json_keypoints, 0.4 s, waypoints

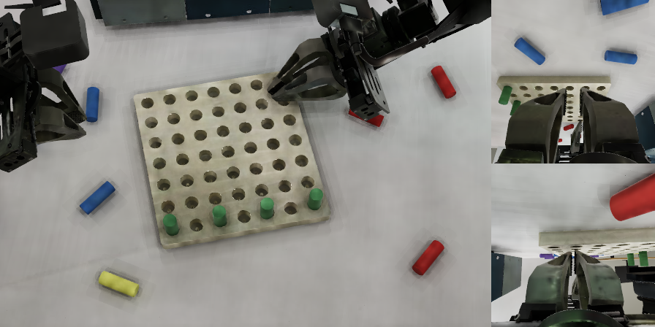R 399 -34 30, -17 81 -56, -98 -19 3, 2. L 332 183 76, 8 -48 -87, 98 20 -2, 12. Camera -1 5 702, 42 0 -91, 0 -100 0
{"right": {"points": [419.7, -131.2, 96.9, 409.6, -31.7, 29.7, 388.4, -35.7, 30.4]}, "left": {"points": [322.5, 240.1, 180.6, 348.1, 185.8, 75.4, 316.4, 179.2, 76.1]}}

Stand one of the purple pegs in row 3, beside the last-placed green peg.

{"right": {"points": [423.9, -124.2, 98.2, 414.1, -24.8, 30.9, 393.8, -28.7, 31.3]}, "left": {"points": [316.8, 249.4, 195.1, 344.3, 207.2, 84.5, 305.9, 199.3, 84.9]}}
